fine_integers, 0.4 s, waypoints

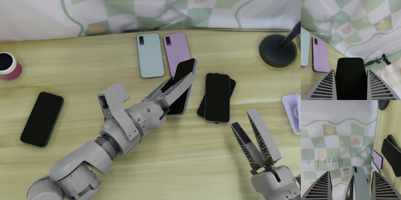R 403 -219 162, 93 36 -2, -3 2 -100, 94. L 518 -81 128, 69 -67 -27, -19 -53 83, 69. Camera 255 13 773, 31 -3 -95, -2 -100 3
40317,-21894,16172,-13620,9680,-9049,9447,51838,-8078,12850,19314,2574,9215,6935

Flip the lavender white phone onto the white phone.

37204,-26919,16175,-13745,9993,-9016,9604,52283,-11176,11963,20737,1005,10244,5020
